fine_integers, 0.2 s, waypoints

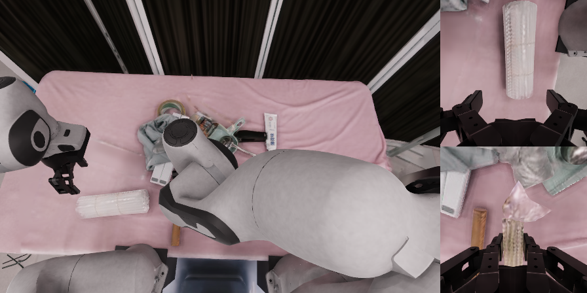R 274 80 103, -4 -3 -100, 21 -98 2, 25. L 240 412 175, -29 -5 -96, -94 -16 29, 85. Camera 89 4 855, 38 1 -93, 6 -100 1
27437,7996,10288,30979,3300,-651,2540,23972,41226,17459,22150,-18745,-2768,8468

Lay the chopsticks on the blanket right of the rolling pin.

24280,6325,8297,31299,1593,-150,46,24000,41226,17461,22153,-18747,-2758,8480
